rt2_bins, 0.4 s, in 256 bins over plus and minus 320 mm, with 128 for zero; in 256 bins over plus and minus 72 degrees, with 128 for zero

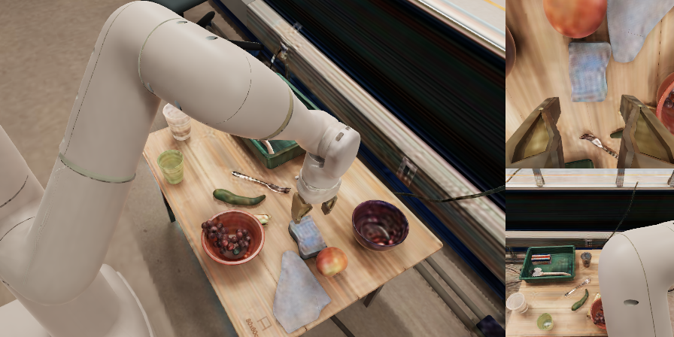R 580 -182 107, -4 0 -100, -98 21 4, 85. Camera 168 -568 917, 35 55 -76, 85 -53 0

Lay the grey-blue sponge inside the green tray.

0 128 128 128 128 128 128 89
